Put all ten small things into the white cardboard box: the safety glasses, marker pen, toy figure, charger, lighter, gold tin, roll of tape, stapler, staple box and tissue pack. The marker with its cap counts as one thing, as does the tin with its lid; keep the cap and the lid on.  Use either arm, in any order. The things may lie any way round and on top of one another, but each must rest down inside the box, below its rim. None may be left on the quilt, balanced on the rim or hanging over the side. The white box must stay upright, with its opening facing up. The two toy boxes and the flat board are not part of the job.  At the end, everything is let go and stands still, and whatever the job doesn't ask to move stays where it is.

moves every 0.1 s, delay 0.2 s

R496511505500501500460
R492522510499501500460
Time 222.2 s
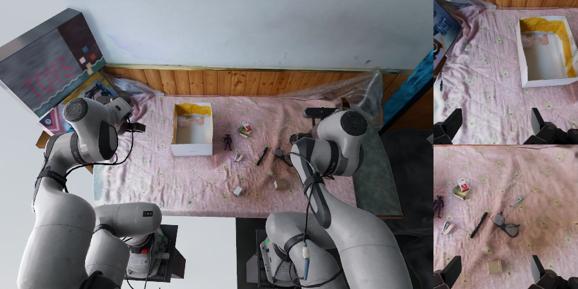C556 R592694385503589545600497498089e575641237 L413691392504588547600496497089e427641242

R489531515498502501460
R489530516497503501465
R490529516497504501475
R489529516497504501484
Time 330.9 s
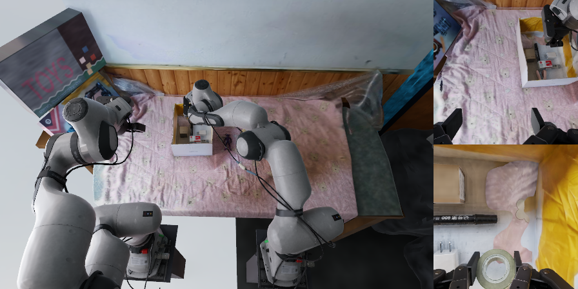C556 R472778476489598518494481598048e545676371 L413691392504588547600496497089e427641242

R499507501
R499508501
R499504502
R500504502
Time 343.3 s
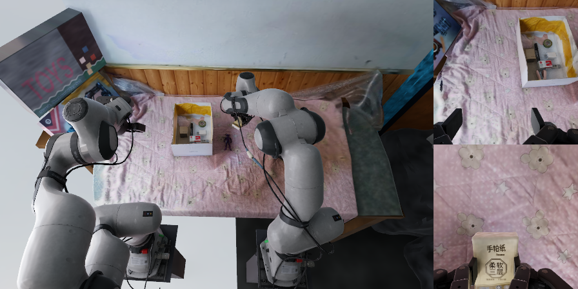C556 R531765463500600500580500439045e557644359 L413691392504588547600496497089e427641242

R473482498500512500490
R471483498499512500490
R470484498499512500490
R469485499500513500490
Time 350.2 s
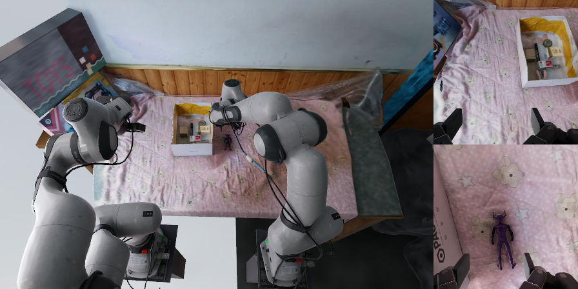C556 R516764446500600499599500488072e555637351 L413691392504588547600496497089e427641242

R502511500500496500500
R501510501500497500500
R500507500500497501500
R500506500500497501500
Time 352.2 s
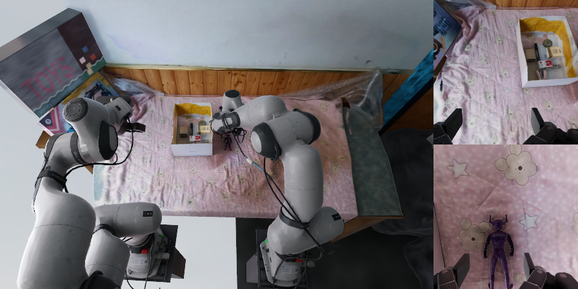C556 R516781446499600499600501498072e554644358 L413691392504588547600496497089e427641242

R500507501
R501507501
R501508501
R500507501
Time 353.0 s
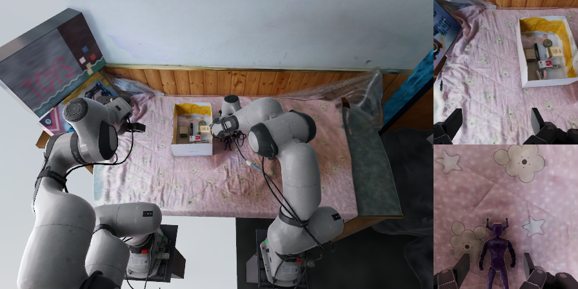C556 R516787446500600500600500499072e553648360 L413691392504588547600496497089e427641242

hold
hold
hold
R501500500500500500460
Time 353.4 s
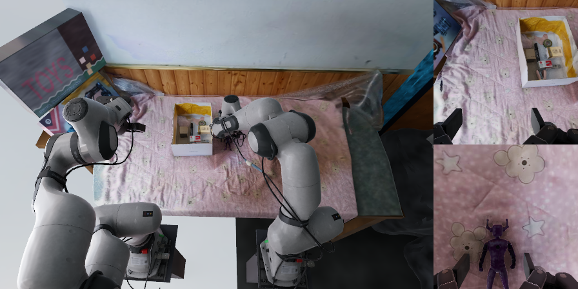C556 R516787446500600500600500499072e553648360 L413691392504588547600496497089e427641242

R501500500500500500460
R500500500500500500460
R500500500500500500460
R500500500500500500460
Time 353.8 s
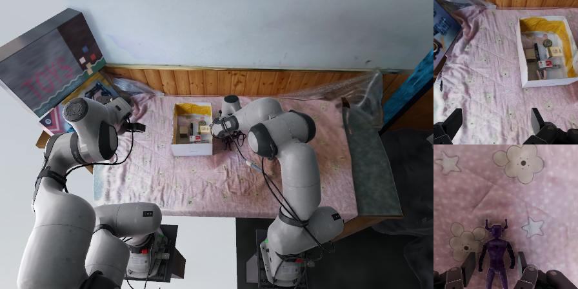C556 R516787446500600500600500499054e553648360 L413691392504588547600496497089e427641242

R500500500500500500460
R500500500500500500460
R500500500500500500460
hold
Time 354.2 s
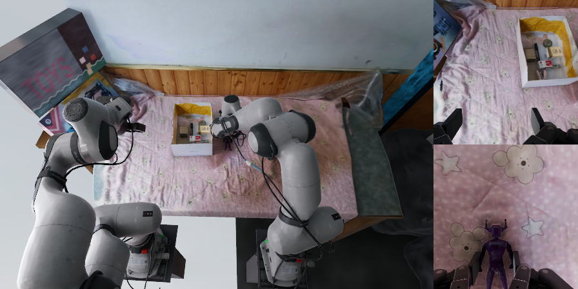C556 R516787446500600500600500499046e553647360 L413691392504588547600496497089e427641242

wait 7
R500494500
R500487500
R500473499
R500463498
R500476497
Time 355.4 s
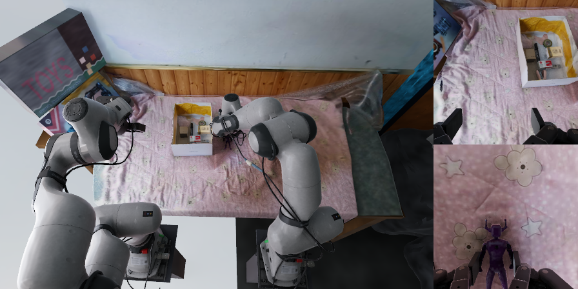C556 R516783447500600500600500499046e553646359 L413691392504588547600496497089e427641242

R500494497
R500507498
R499503501
R499497500
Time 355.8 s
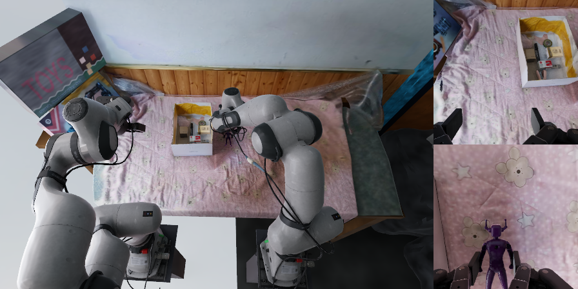C556 R517776446501600500600499499046e555641356 L413691392504588547600496497089e427641242

hold
hold
hold
R500487499
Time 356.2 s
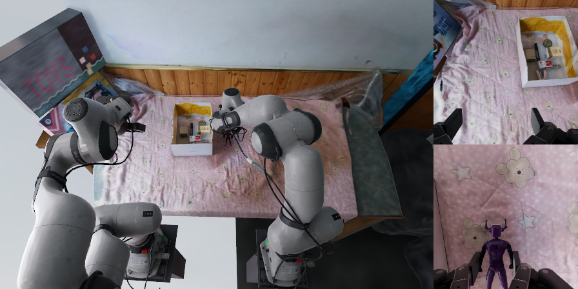C556 R516776446501600500600499499046e555641355 L413691392504588547600496497089e427641242

R500474499
R502454499
R504445498
R492457497499498501490
R478474495
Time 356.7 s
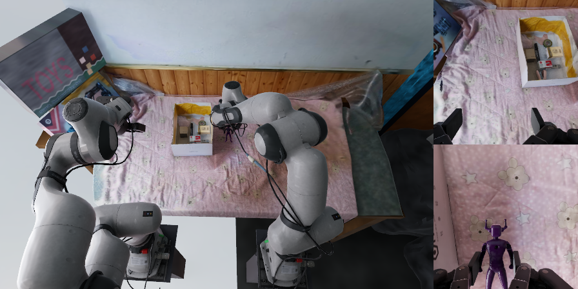C556 R517759447501600501600500498046e556636351 L413691392504588547600496497089e427641242

R467493496
R467496498500499499490
R468497499500498499490
R466498498
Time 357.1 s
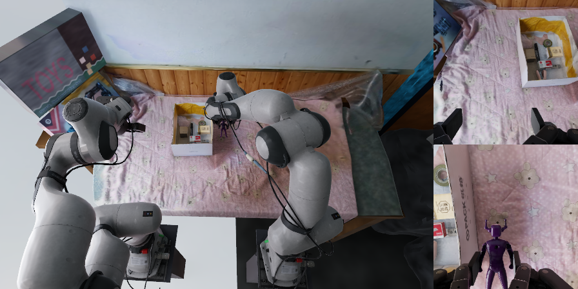C556 R506752445500600500600500501046e554634348 L413691392504588547600496497089e427641242

R466500498500498500490
R467500498
R467501498500498500490
R467502498
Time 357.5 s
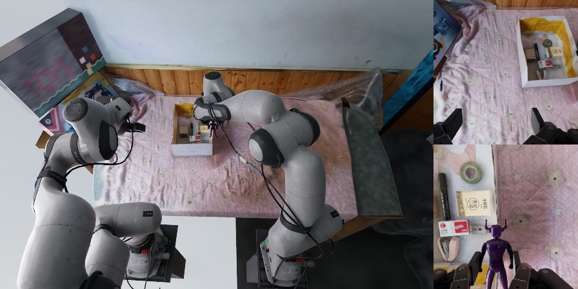C556 R491751444500600500600500504046e549638349 L413691392504588547600496497089e427641242

R467505499500498499490
R467507499
R468512499
R470516499
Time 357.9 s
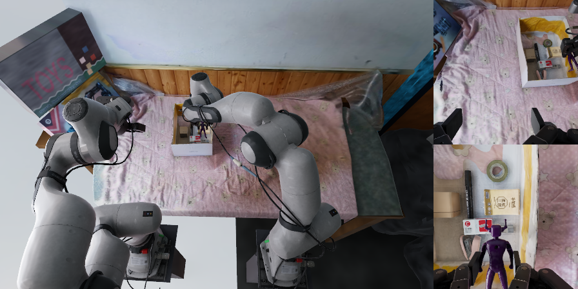C556 R479752443500600500600500507046e544642351 L413691392504588547600496497089e427641242

R478524500
R484529500
R488529501
R491518502
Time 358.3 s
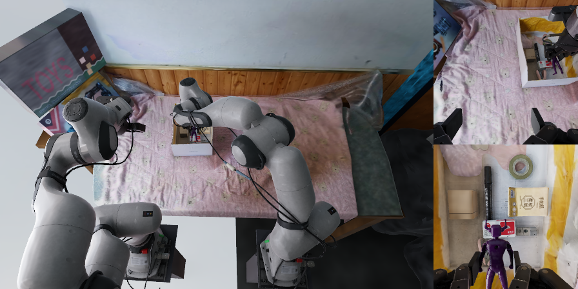C556 R468760442501600499600499507046e538650354 L413691392504588547600496497089e427641242

R496513502
R500513502
R501516502
R500515502
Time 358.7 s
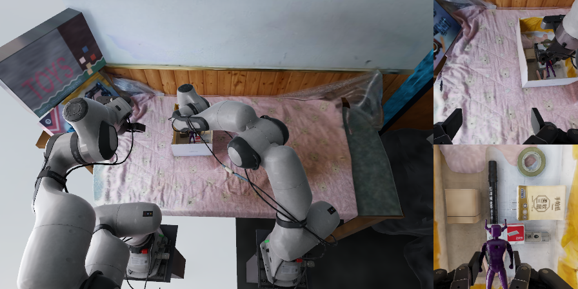C556 R465769442501600499600499506046e535655357 L413691392504588547600496497089e427641242

R500509502
R499507501
R499508501
R499508502
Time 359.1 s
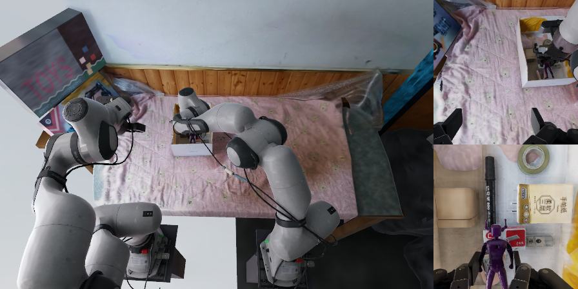C556 R465774442500600499600500507046e535658358 L413691392504588547600496497089e427641242

R500508502
R500506502
R500503502
R500501502
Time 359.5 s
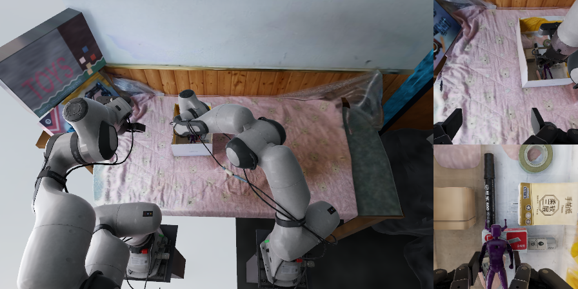C556 R465777442500600499600500507046e534659358 L413691392504588547600496497089e427641242

hold
hold
R500500501500499500518
R499500501500499500518
R499500500500500500518
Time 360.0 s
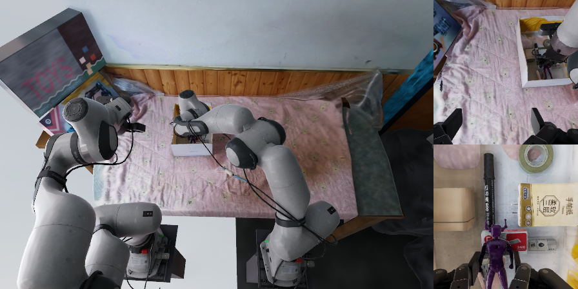C556 R465777442500600500600500507046e534659358 L413691392504588547600496497089e427641242

R500501500500500500511
hold
hold
hold
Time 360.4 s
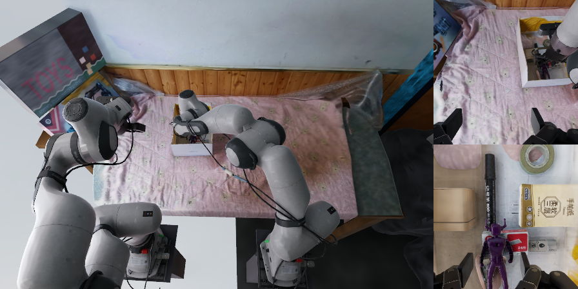C556 R465777442500600500600500507064e534659358 L413691392504588547600496497089e427641242

hold
R500487500
R500474500
R507454498
R512446496
R521459494
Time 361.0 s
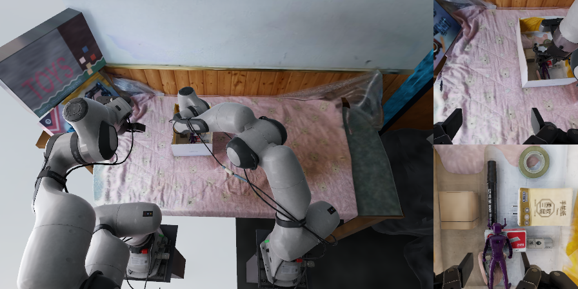C556 R465770443500600500600499507064e535656357 L413691392504588547600496497089e427641242

R527476493
R531492493499498501500
R531491494500496501500
R532491492500496501500
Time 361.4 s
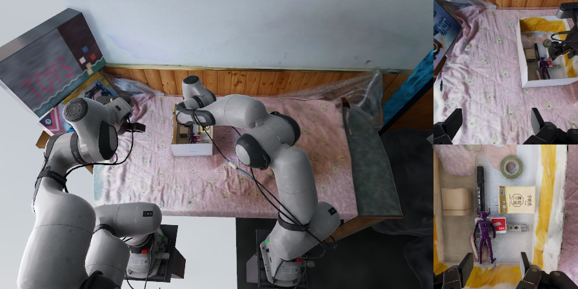C556 R476754441501600500600499508064e543643351 L413691392504588547600496497089e427641242

R532494492500496501500
R533498492500495501500
R533499494500495501500
R532499493500496501500
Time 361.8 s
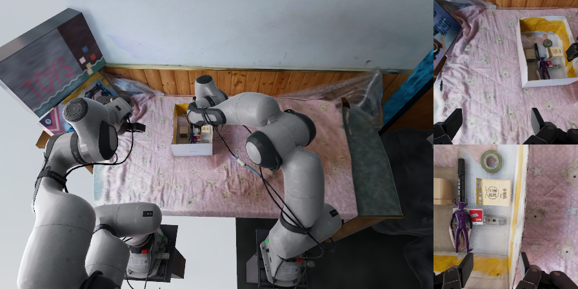C556 R488752438501600500599499514064e549636347 L413691392504588547600496497089e427641242

R532500493500496500500
R533501493500495500500
R533501493500495501500
R534501494500495501500
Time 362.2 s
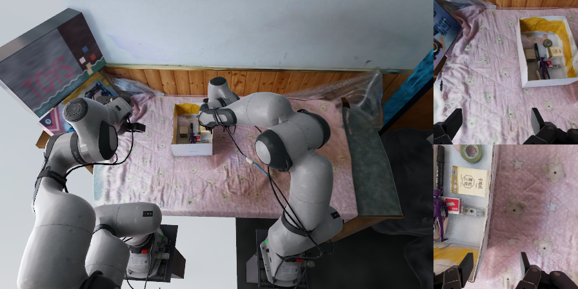C556 R504752435501600500598499522064e556630343 L413691392504588547600496497089e427641242

R533502493500495501500
R531503493500496500500
R532504493500496500500
R533504494500495500500
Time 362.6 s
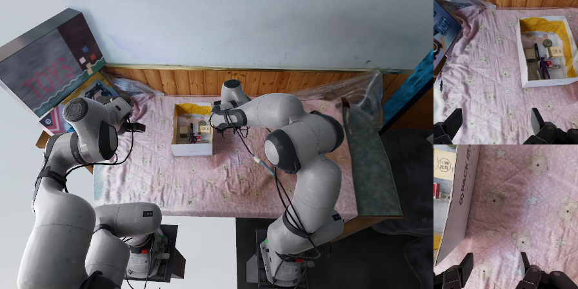C556 R519753433500600500596500529064e561626339 L413691392504588547600496497089e427641242

R533504494500495501500
R532505494500496501500
R532505494500495501500
R532506494500495500500
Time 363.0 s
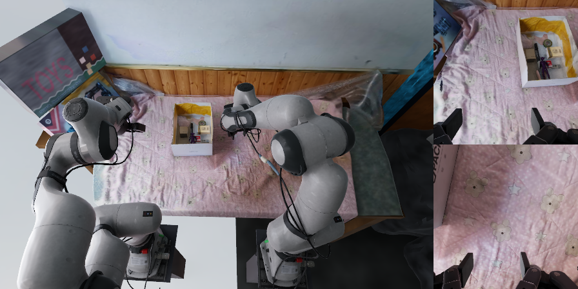C556 R531755430500600499594500535064e565624336 L413691392504588547600496497089e427641242

R532506494500495501500
R531507494501494501500
R531507494501494501500
R531508494500493500500
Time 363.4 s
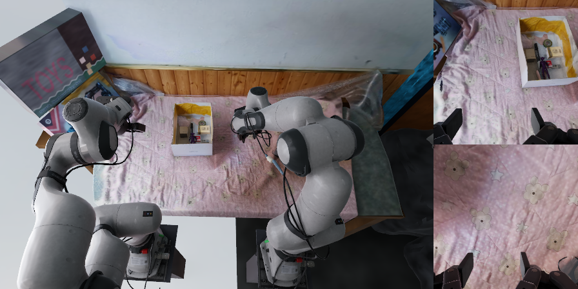C556 R545757428500600499591500542064e568622334 L413691392504588547600496497089e427641242

R531508495500493500500
R532508495500493500500
R532509494500492500500
R532508494500491501500
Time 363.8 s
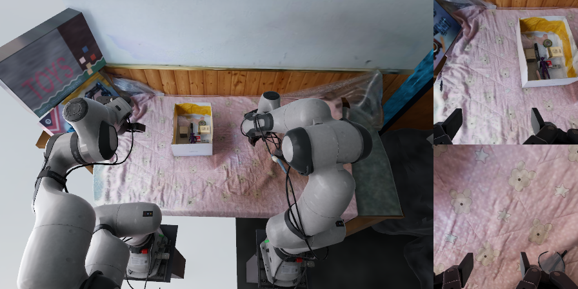C556 R559761425500600499586500551064e572622333 L413691392504588547600496497089e427641242

R532508495501491501500
R532508495501490501500
R531509495500490500500
R531508495500490500500
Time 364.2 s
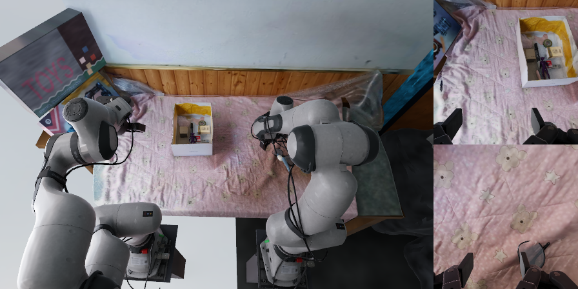C556 R574765422500600500577500564064e576622333 L413691392504588547600496497089e427641242

R518505498500495500500
R514505498500497500500
R513505498500496500500
R520506497500496500500
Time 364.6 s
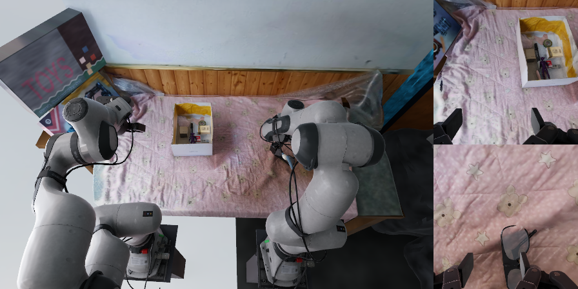C556 R583768421500600500570500571064e578622334 L413691392504588547600496497089e427641242

R518505498500496500500
R510503498500497500500
R508503499
R508503499501498500500
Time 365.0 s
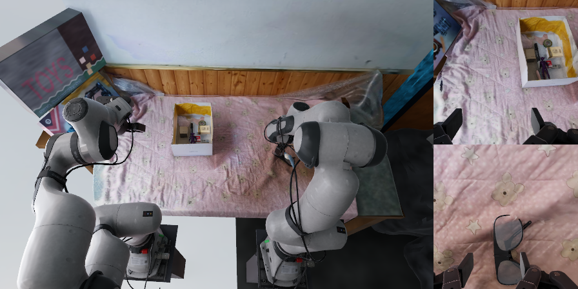C556 R590770419500600499566500575064e580623335 L413691392504588547600496497089e427641242

R505502500
R504501499
R504501499
R507502499
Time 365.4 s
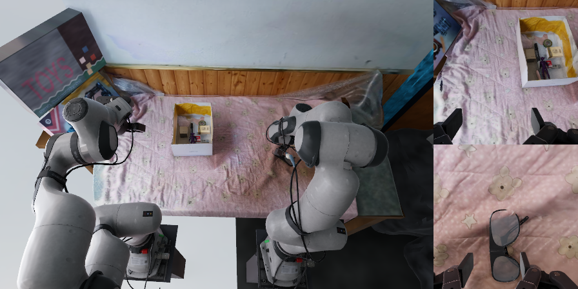C556 R593770419500600500565500576064e581623335 L413691392504588547600496497089e427641242

R506502499
R503502500
hold
hold
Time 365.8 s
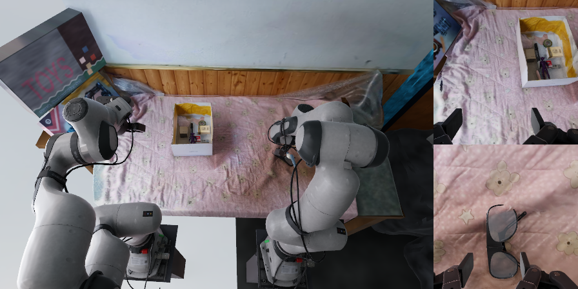C556 R595771418501600500565500576064e581623336 L413691392504588547600496497089e427641242

hold
R499512500
R499522500
R499519500
R499513501
R499509501
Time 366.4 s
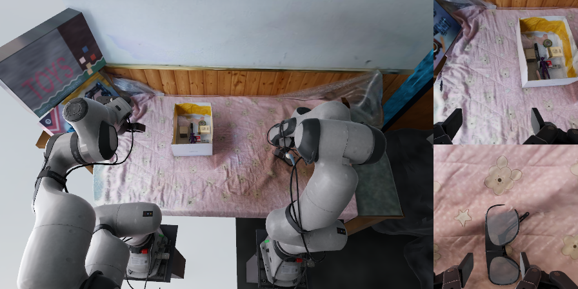C556 R595778418500600500565500576064e582625340 L413691392504588547600496497089e427641242

R499514500
R499514502
R499509502
R499506501
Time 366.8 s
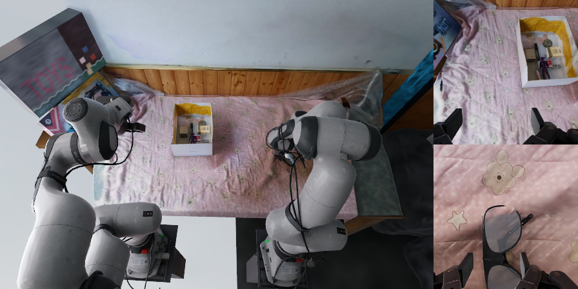C556 R595783418500600500565500576064e582628343 L413691392504588547600496497089e427641242

R499506500
R499507501
R499507501
R499505501
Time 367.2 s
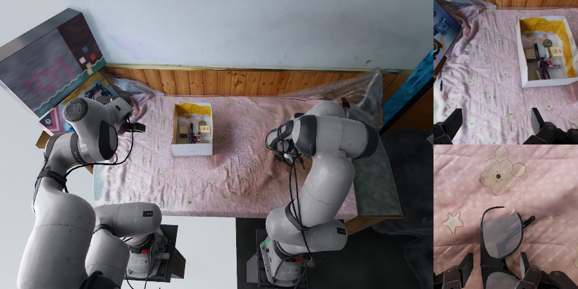C556 R595785418500600500565500576064e583629346 L413691392504588547600496497089e427641242

R499502501
hold
hold
hold
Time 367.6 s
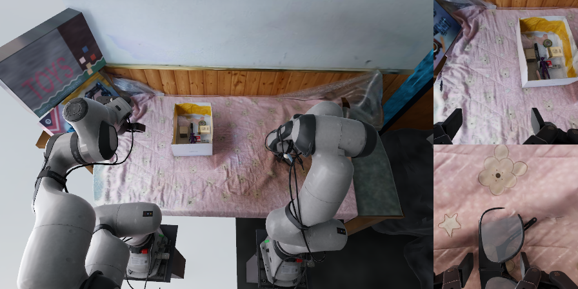C556 R595787418500600500565500576064e583630347 L413691392504588547600496497089e427641242

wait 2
R500500500499499501460
R500500500499499501460
R501500500500500500460
R500500500500500500460
R500501500500500500460
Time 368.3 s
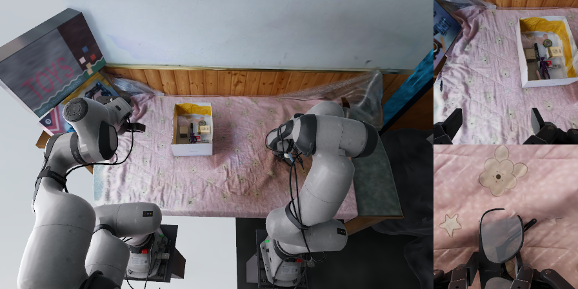C556 R595786418499600499564501577041e583630347 L413691392504588547600496497089e427641242

R500501500500500500463
R500501500500500500463
R500501500500500500463
hold
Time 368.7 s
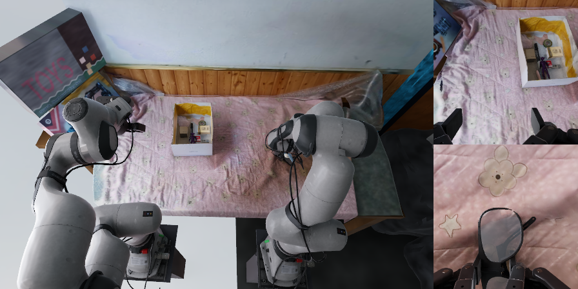C556 R595786418499600500564501576036e583630346 L413691392504588547600496497089e427641242

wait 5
R500500500
hold
R500494500
R500488500
R500472499
R500460498
R500472497
R500491497
R501505499
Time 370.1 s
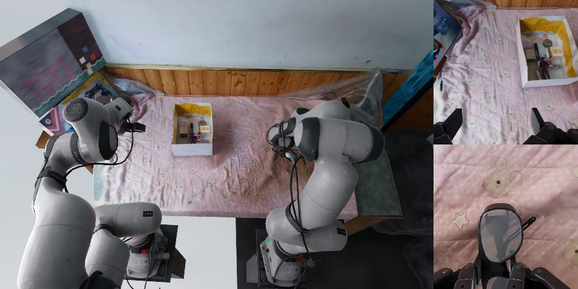C556 R595776419499600500564501576036e582626340 L413691392504588547600496497089e427641242

hold
R501496500
R500497499
R500497499
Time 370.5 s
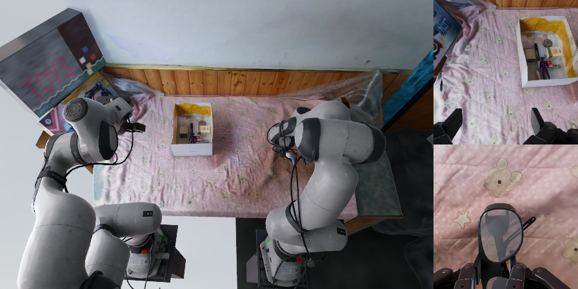C556 R595776419499600500564501576036e582625339 L413691392504588547600496497089e427641242

R500497499
R500497499
R500497499
R500497499
R500498499
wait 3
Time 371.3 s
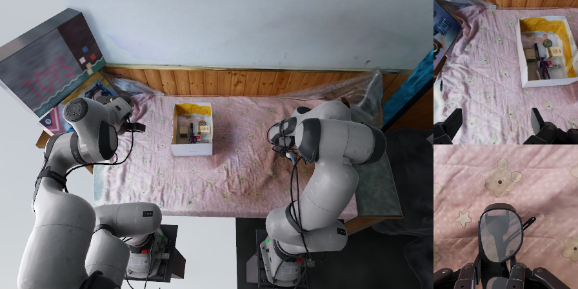C556 R595775418499600499564501576036e582625339 L413691392504588547600496497089e427641242

R489496504500499500490
R477492508
R468489512501497500490
R470490512502496500490
R472491512502496500490
R471491512502495500490
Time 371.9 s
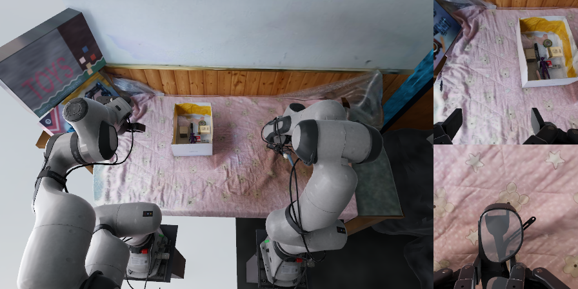C556 R583772423499600501561499579036e579624338 L413691392504588547600496497089e427641242

R469490513501495500490
R470491512501496500490
R471490513501496500490
R470491512501495501490
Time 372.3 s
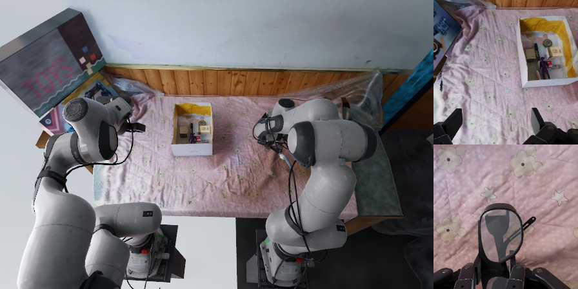C556 R571768428499600504555497583036e576624338 L413691392504588547600496497089e427641242

R470492512501495501490
R470492513502495501490
R469492513502496500490
R470492513501496500490
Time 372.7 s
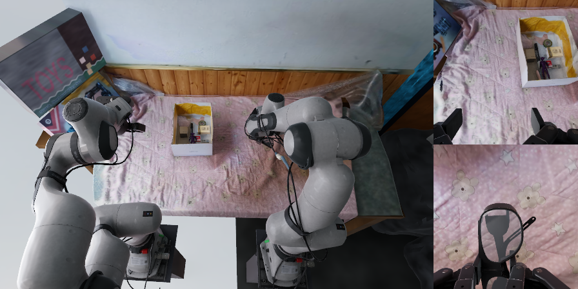C556 R559764433498600506549496587036e573624338 L413691392504588547600496497089e427641242

R470492513501495500490
R470492514501495501490
R470491513501495500490
R470491513501496500490
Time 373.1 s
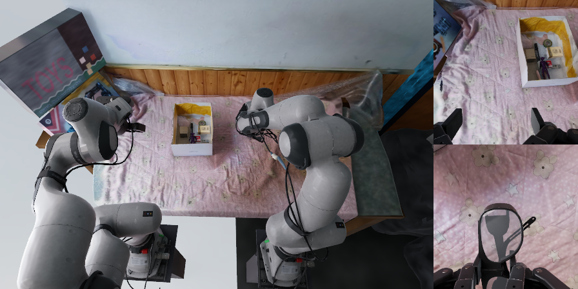C556 R546760438497600508543494590036e570625340 L413691392504588547600496497089e427641242

R469491513502496500490
R469492513502495501490
R470492513501495500490
R471492514501495500490
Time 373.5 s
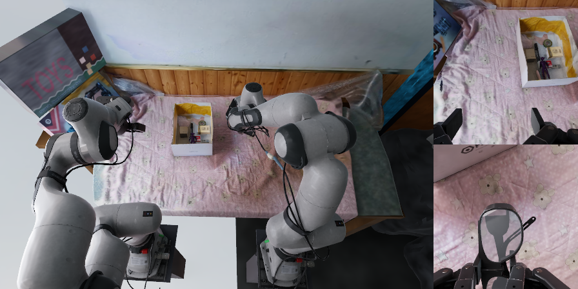C556 R533756444496599511536492593036e567627342 L413691392504588547600496497089e427641242

R469492514501496500490
R469493513501496501490
R469493513501495500490
R470494514501495500490
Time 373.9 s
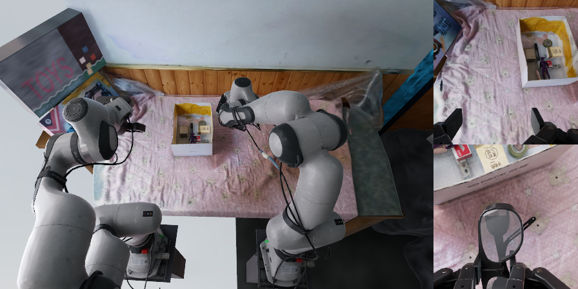C556 R519752450495599512529490595036e563630345 L413691392504588547600496497089e427641242

R469495513501495500490
R468495514501495500490
R468495514502495500490
R468495514502495501490
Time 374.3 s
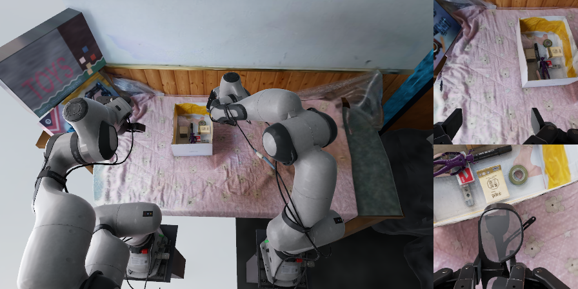C556 R506749455494599514521488597036e560634349 L413691392504588547600496497089e427641242

R469497513502495501490
R469498514501494500490
R468498514501493500490
R467499514502493500490
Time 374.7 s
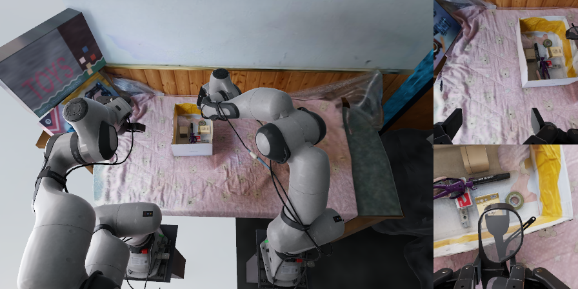C556 R493747461491598517513485598036e555639354 L413691392504588547600496497089e427641242

R468500514502493501490
R468502514502493501490
R468506514502493500490
R469509514503492500490
